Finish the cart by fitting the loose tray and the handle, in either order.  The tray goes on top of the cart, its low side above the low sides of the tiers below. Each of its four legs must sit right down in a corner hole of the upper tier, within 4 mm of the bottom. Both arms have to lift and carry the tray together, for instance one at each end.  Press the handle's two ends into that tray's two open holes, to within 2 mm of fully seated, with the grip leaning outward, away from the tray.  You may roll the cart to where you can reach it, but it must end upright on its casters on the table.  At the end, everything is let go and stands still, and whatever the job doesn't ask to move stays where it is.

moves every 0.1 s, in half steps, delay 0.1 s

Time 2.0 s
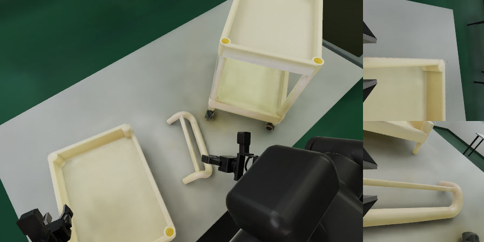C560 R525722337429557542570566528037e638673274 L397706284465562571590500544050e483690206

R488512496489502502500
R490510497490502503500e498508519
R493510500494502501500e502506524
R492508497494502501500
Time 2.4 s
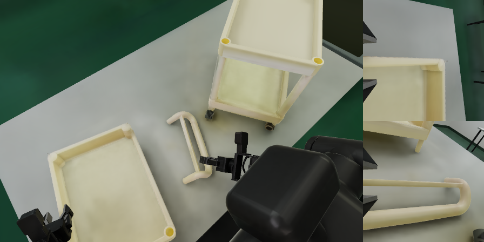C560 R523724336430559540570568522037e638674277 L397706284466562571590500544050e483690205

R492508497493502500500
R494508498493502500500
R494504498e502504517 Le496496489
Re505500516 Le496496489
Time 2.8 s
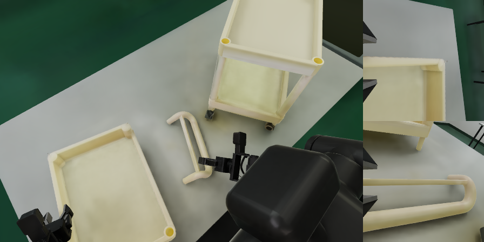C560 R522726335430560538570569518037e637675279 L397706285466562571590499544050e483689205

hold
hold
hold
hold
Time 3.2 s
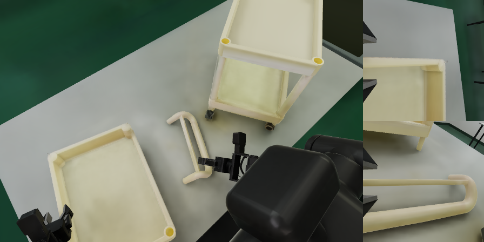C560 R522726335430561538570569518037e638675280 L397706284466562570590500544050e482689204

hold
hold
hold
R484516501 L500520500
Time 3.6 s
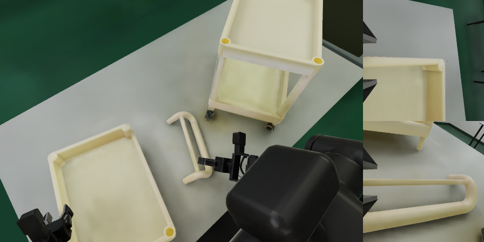C560 R522726335430561538570569518037e637676281 L397706284466562571590499544050e483689204

R469532502 L499540502
R462534501 L500552500
R462532501 L501548498
R472522501e482518524 L503536500
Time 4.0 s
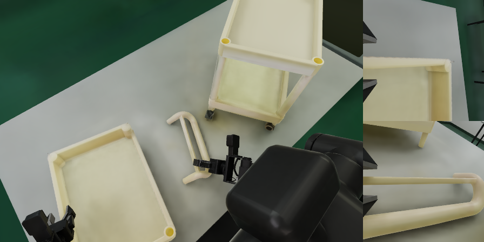C560 R516732335430561538570569518037e633679281 L397713285465562571590500544050e485690204

R480512500e494510528 L503526500
R491506498500498500462 L500512500500502500460
R496502499499500502462 L500506500500500500460e496496492
R500500500500500500475 L500502500500500500462
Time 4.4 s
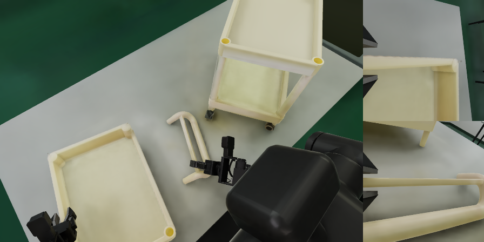C560 R513734335430561538570569518019e630682285 L397717285466562571590500544032e486690204

R500500500500500500487 L501502498500500500475
R500500500500500500487 L501502498500500500476
R500500500500500500487 L500502500500500500476
R487478508516496499490 L501502508500494500490
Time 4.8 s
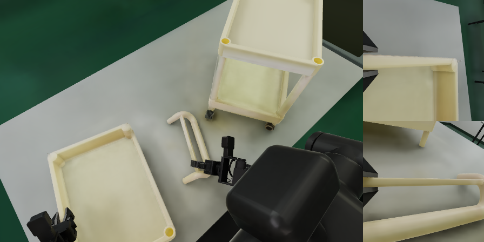C560 R513734336430561538570570518013e630682285 L397717285465561571590500544025e486690203

R474458515530494500490 L500502517500488500490
R463440520534492501490 L502502534500480500490
R457436520533492500490 L507504548501476498490
R469454514522496501490 L508504536500484497490
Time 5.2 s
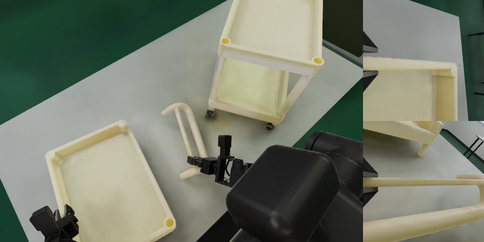C560 R508727339429554546570563534013e628683287 L396716288457561566584501554024e488692209

R469456514519496502490e489510532 L509504534500484497490e504504528
R466446522526494499490e484512541 L508504539501478498490e510504537
R500500500500500500490 L500500500500500500490
R500500500500500500490 L500500500500500500490
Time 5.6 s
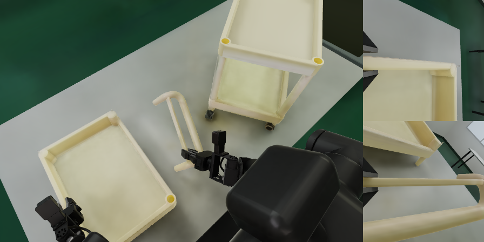C560 R503719342428547551569558544013e626685292 L397716294451561562578500562023e490693215

R499496504507500498490 L481504478495488504478
R491482508506498502490 L502504504501496498478
R497496500 L502504501500500497478
R497496500 L502504501
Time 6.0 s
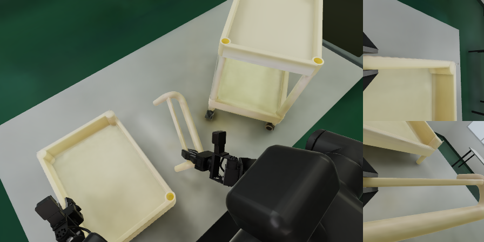C560 R503720342429548551570556544013e626685292 L395716293448561560577502564022e490693215

R497496500 L502504501
R498496499 L502504501
L502504501
L502504501
L502504501
L502504501
R484476508516498499490 L504502505500498500490
R465454516531494498490 L506502509500496500490
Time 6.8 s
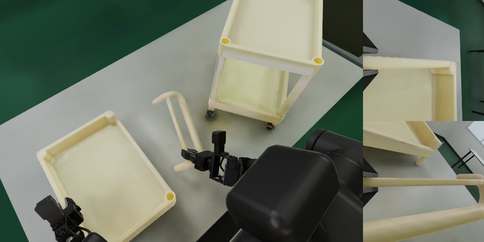C560 R503718342428546552569555546013e625685293 L396716293448561560577502564022e489693215

R457444518536492499490 L508502516500494500490
R461448518535492496490 L512502521500492500490e500500510
R465456516535492496490 L515502524500490497490e500500510
R466458515537492498490 L513504522500492497490
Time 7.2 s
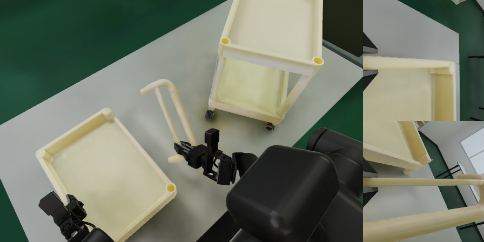C560 R495708346426533558567540562013e621688298 L397716296445561557573502569022e491693217

R472466511531494498490 L510504520
R476472509528494499490 L510504517500496500490
R478474509528494499490 L507504510498498499525
R480474510528494499490 L506504505500500497525e486496482
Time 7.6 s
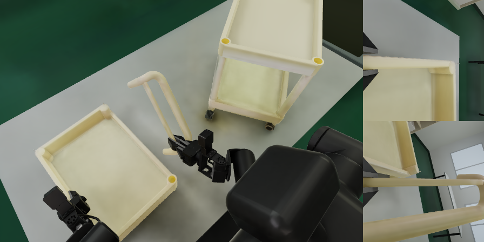C560 R490700348424520561564523573013e618689304 L398716298442561555570502572023e492693220

R480474510526494499490 L508472506502502501521e478494479
R482476511526496499490 L506438505502504507506
R487484508516498499490 L506444512504504505500
R488486506513498500490 L520456523510508510500
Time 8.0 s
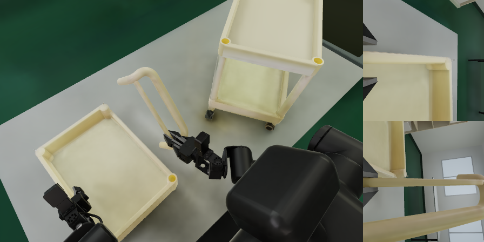C560 R486695350422510561562509578013e615689309 L400711299443561556571502571045e490693218

R488484509518496499490 L538456536515514514500
R487482510518496499490 L550462537515516514500e512500457
R492490507510498500490 L550460537516516515500e508498453
R496498502 L549462534515516516500
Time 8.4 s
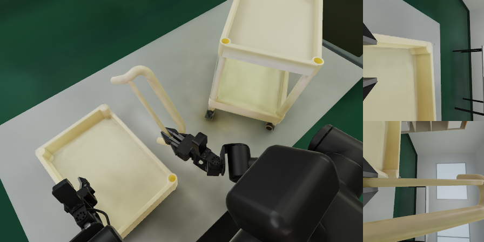C560 R484692351420503560560500580013e614688312 L407702306444549566577501564045e492693213

L550466537514516515500
L550466537514516515500
L551462538515516516500e499494464
L550464537515516514500e491492466
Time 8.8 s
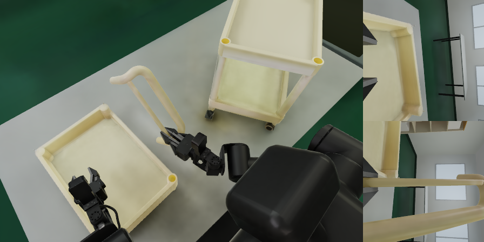C560 R483692351420503560560499580013e614689312 L417694314447535577583504556045e495693207

L549466534513516512500
L551464538516514512500
L554462541517516510500
L536478525511510506500
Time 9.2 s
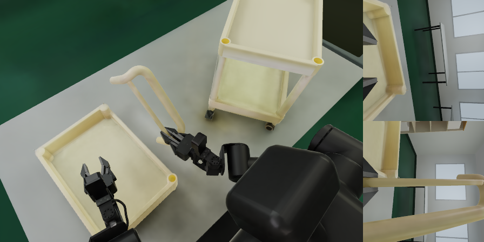C560 R483692351420503560560499580013e614689312 L427687321453521586588506547045e494692203

L535478524509508502500e491498496
L545470534513510500500e492498501
L554460541517512500500
L534472525511506498500
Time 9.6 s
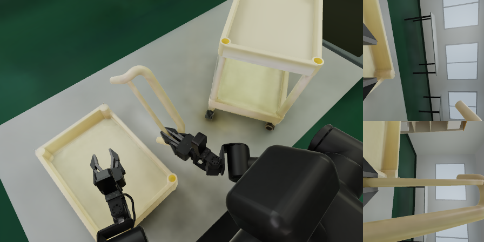C560 R483692351420503560560499580013e614689312 L435682327459513590591503541045e494692203

L534476525510506493500
L544466535516508489500e495502516
L553462540517508488500e494502518
L551466538515508486500
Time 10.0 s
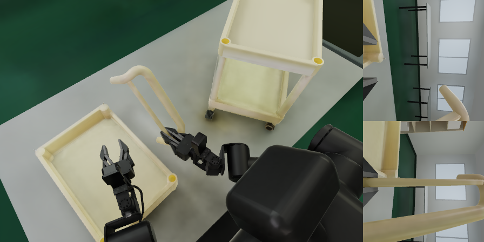C560 R483692351420503560560499580013e614689312 L444677334464507593593494537045e496693206

L554462541518508483500
L551462538518506483500
L551464538515506484500e493502522
L551466538516506482500e484500521
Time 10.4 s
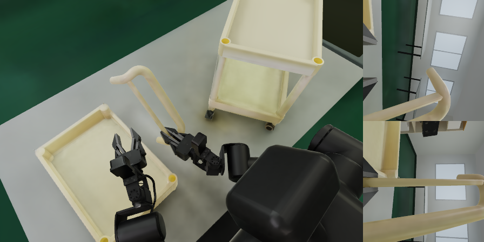C560 R483692351420503560560499580013e614689312 L454671341469501595593479531045e499694211

L550466537515508486500
L532480524509506492500
L524480518508504493500e478498509
L524480518507502490500e472496507
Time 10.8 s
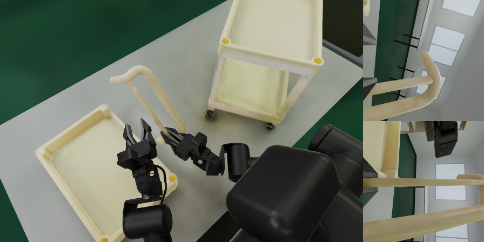C560 R483692351420503560560499580013e614689312 L462666347473496596591468525045e498694215

L527482518508504493500
L522484514506504495500
L516488512505502494500e478496506
L513488510505502496500e468494503
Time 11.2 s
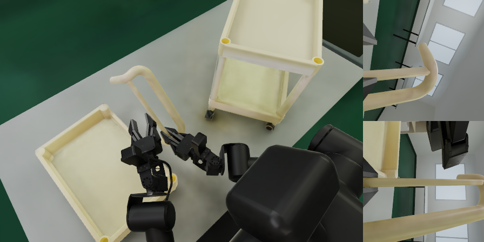C560 R483692351420503560560499580013e614689312 L467664350474493596590461522045e496694217

L511490508503502500500
L510492507502502497500
L508490506e478496503
L508490506504500498500e470494503
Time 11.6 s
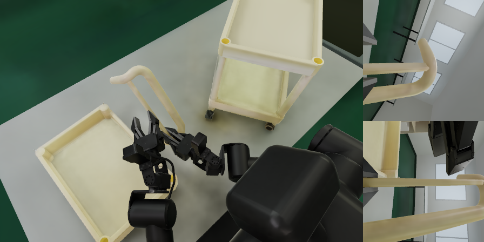C560 R483692351420503560560499580013e614689312 L469663352475492596589459520045e492694217

L508490506
L508494506501502498500
L502494504
L499496502e489498502
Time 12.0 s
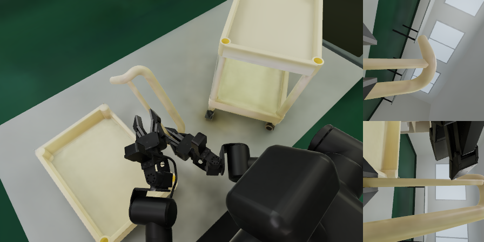C560 R483692351420503560560499580013e614689312 L470662353475491596589458519045e489693218

L500496500e488498499
L500496500
L500496500
L500496500
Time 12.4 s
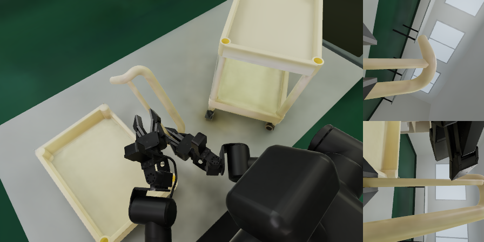C560 R483692351420503560560499580013e614689312 L470662353475491597588457519045e488693218

hold
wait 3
L498500516
L497502530502502501500
L498502533
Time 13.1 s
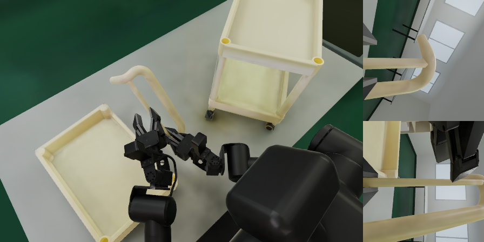C560 R483692351420503560560499580013e614689312 L470662355476491597589457518045e487692219

L499502522e477492518
L501500518e472490514
L500504517
L500506517
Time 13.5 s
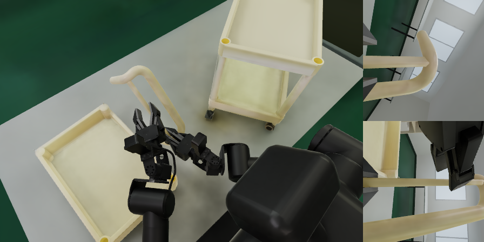C560 R483692351420503560560499580013e614689312 L470662360476490597589458518045e484691224

L499504514
L502502511e481492508
L500502510e477492508
L500504510
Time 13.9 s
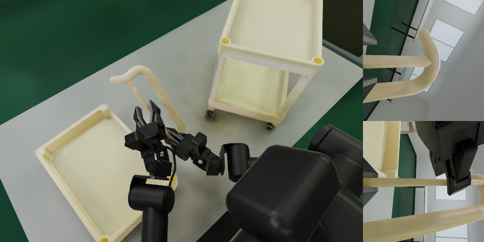C560 R483692351420503560560499580013e614689312 L470662362476490597589457518045e483691226

L500504510
L500502507
L499500504500500500460e488494503
L499500502500500500460e487494500
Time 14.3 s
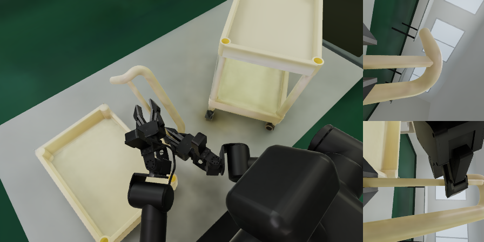C560 R483692351420503560560499580013e614689312 L469663363476490597589457518039e481690227

L500502500499502502466
L500502500499500502482
L500502500499500502482
L502502501500500500482
